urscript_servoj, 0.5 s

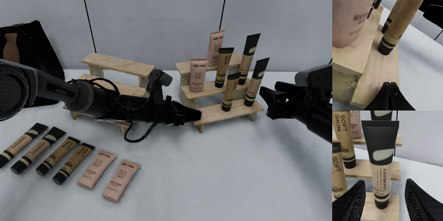R joints -7 117 -38 -31 -64 2, 445 -265 123, 91 38 -18, 39 -92 2, 41. L joints -25 147 -95 74 -52 -70, 434 -95 54, 18 -94 -28, -83 -30 47, 0. Camera 29 -13 439, 74 -2 -68, -1 -100 1
servoj([-0.1228, 2.0486, -0.6575, -0.5353, -1.1208, 0.0420]) # right
rq_move(149) # right
servoj([-0.4441, 2.5650, -1.6501, 1.2907, -0.9117, -1.2267]) # left
rq_move(255) # left

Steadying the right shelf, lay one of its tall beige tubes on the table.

servoj([-0.0401, 2.1934, -0.8286, -0.4656, -1.0875, 0.0557]) # right
rq_move(147) # right
servoj([-0.4450, 2.5785, -1.6505, 1.2978, -0.8897, -1.2377]) # left
